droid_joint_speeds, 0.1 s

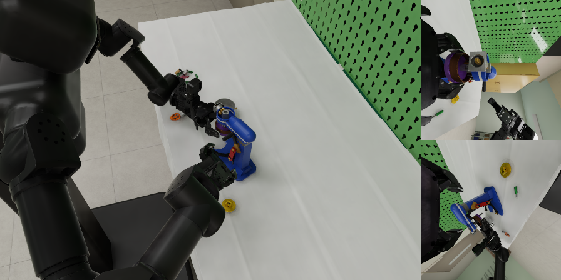R joints -41 -70 63 -121 76 -27 6, 410 -113 222, 41 72 -56, -50 69 53, 86. L joints -36 43 -89 -73 55 -43 -11, 473 65 139, 56 -83 1, -83 -56 1, 72. Camera 242 -662 1050, 14 60 -79, 97 -23 0

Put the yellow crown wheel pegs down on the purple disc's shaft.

[0.00, 0.00, 0.00, 0.00, 0.00, 0.00, 0.00, 0.18, -0.05, 0.11, -0.01, -0.22, -0.03, 0.11, 0.11, 0.43]
